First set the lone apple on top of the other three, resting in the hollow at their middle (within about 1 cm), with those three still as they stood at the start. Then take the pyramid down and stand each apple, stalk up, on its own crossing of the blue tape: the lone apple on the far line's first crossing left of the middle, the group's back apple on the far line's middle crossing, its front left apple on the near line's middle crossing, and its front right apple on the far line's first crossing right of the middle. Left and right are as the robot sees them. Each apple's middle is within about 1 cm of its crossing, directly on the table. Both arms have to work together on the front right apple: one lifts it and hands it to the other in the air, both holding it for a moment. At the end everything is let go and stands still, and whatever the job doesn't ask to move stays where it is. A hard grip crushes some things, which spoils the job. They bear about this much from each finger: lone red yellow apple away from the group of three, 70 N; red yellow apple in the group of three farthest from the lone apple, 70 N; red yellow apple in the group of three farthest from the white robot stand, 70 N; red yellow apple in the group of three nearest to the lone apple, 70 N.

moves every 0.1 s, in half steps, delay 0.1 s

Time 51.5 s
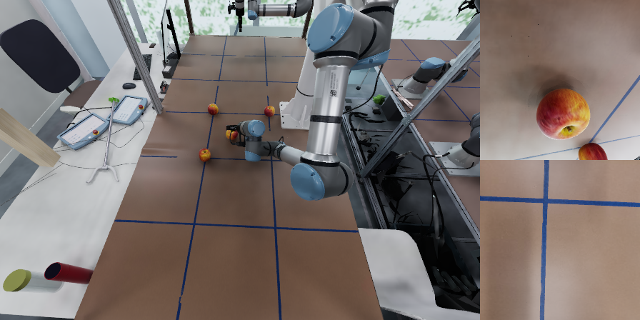C555 R497701738503600505499495600088 L492724466466568565406473479087

L466602531
L465610533
L468596531
L474582526
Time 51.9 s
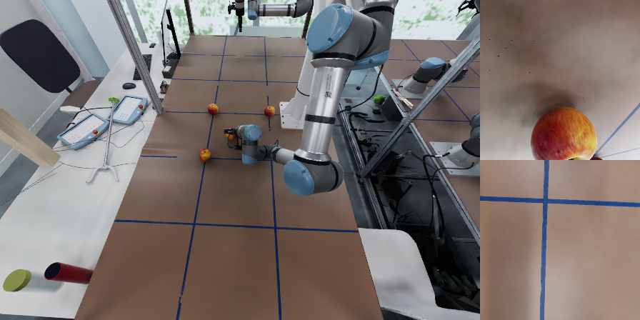C555 R497701738503600505499495600088 L488736469466568565406473479087

L482562522
L487546517
L493530513
L497518508
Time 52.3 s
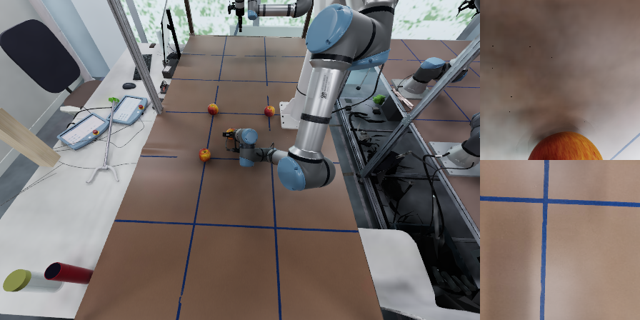C555 R497701738503600505499495600088 L485743471466568565406473479087

L498508506
L500504504
L500502504500500500460
L500500504500500500460
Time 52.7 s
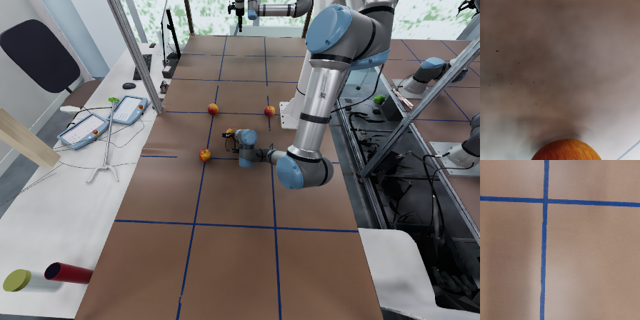C555 R497701738503600505499495600088 L485744471466568565406473479087

L502498502500500500460
hold
L500498500500500500460
L500498500500500500460
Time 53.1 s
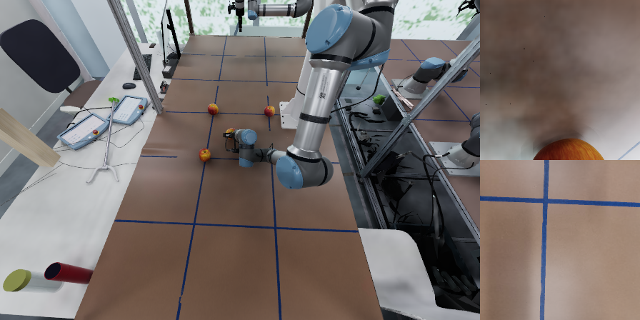C555 R497701738503600505499495600088 L485744472466568565406473479075

L500498498500500500460
L500498498500500500460
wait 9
R498500478498498500500 L500486500
R496498454498496502500 L500472500
R491496414494490502500 L500448500
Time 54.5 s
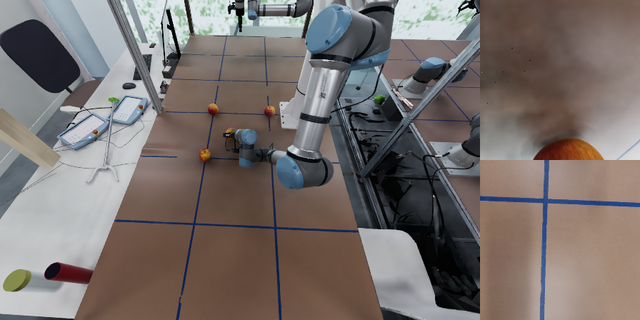C555 R497701737503600505498495600088 L485743472466568565406473479075

R488494381492486505500 L500428500500502500490
R485494341486480505500 L501402508500506500490
R483492311483476507500 L501384514500510500490
R483492289479470508500 L500378546500516500490
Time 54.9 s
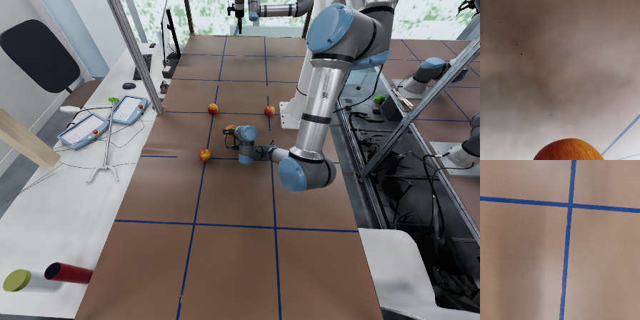C555 R495701722501600501492499600088 L485734472467568565406473481075

R482490275477466510500 L498376574500522500490
R481490267475460510500 L497400611500526500490
R481490263473458512500 L495422639500530500490
R480488261471454512500 L495444657500532500490
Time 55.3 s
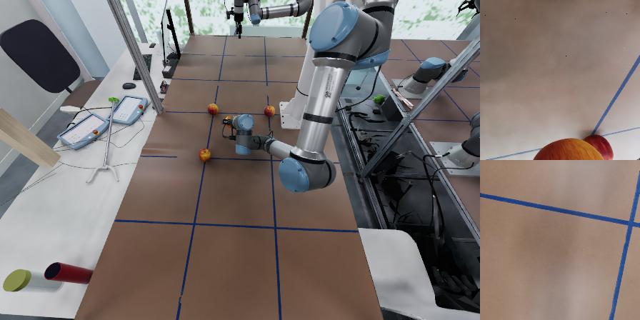C555 R493700695498600491478508597088 L484721482473568568404473489075

R480488259469454515500 L494460667500534500490
R482488257469452515500 L492470673500534500490
R482488257467450515500 L492476675500536500490
R482488257467450515500 L490476677500536500490
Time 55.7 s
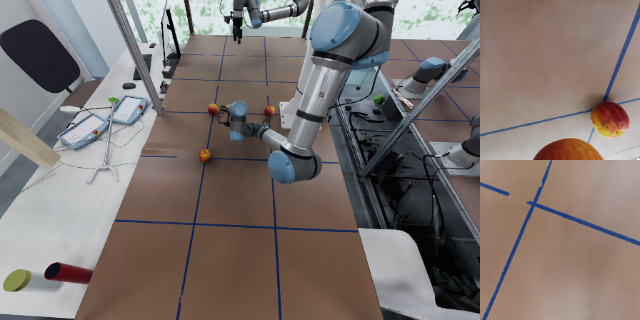C555 R490699667495597478458518589088 L484716502483568571404473503075

R482488259467448515500 L490478677500536500490
R482488259467450513500 L492478675500534500490
R482490261467450513500 L492478671500532500490
R482490261467450513500 L493480661500528500490
